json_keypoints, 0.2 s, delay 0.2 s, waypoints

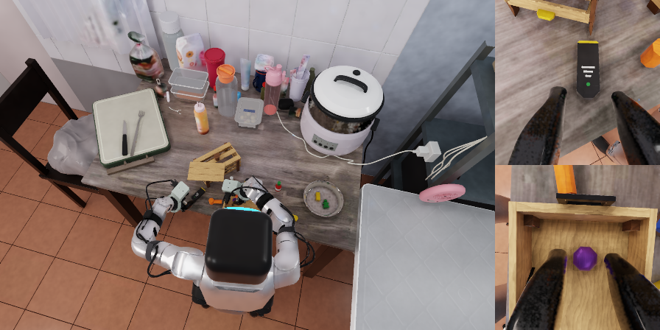R 334 39 35, 7 43 -90, 99 -15 0, 31. L 327 226 38, 57 -45 -69, -62 -78 -1, 39. Camera -176 -20 1191, 51 1 -86, 6 -100 2
{"right": {"points": [326.5, -12.6, 143.0, 309.2, 43.1, 35.0, 359.7, 35.6, 35.2]}, "left": {"points": [259.2, 279.8, 121.3, 308.9, 203.5, 38.0, 345.4, 249.2, 38.3]}}

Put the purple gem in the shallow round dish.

{"right": {"points": [327.8, -12.7, 135.4, 319.6, 41.0, 27.3, 349.7, 36.8, 27.2]}, "left": {"points": [259.7, 279.9, 121.2, 309.1, 202.7, 38.1, 346.7, 249.0, 38.9]}}
